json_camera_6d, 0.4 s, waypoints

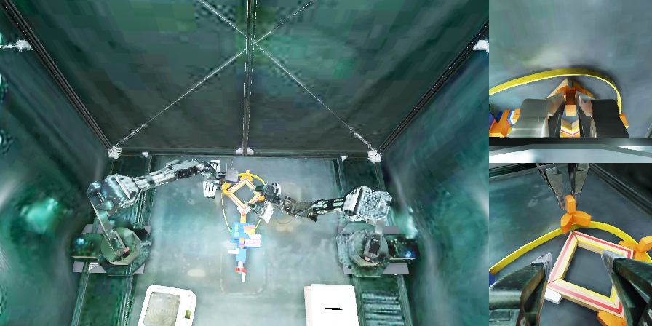R 24 138 1215, -86 -20 46, 41 -82 41, 49. L -98 98 1246, 35 43 83, 12 -90 42, 11. Camera 1231, 2 -44 -90
{"right": {"position": [0.024, 0.138, 1.215], "rotation": [-0.297, -0.543, -0.785, 0.407, -0.816, 0.410], "gripper": 0.049}, "left": {"position": [-0.098, 0.098, 1.246], "rotation": [-0.928, 0.053, 0.368, 0.115, -0.900, 0.420], "gripper": 0.011}}

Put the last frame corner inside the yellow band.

{"right": {"position": [0.023, 0.138, 1.214], "rotation": [-0.295, -0.544, -0.786, 0.418, -0.813, 0.405], "gripper": 0.050}, "left": {"position": [-0.098, 0.104, 1.252], "rotation": [-0.932, 0.065, 0.357, 0.106, -0.892, 0.439], "gripper": 0.000}}
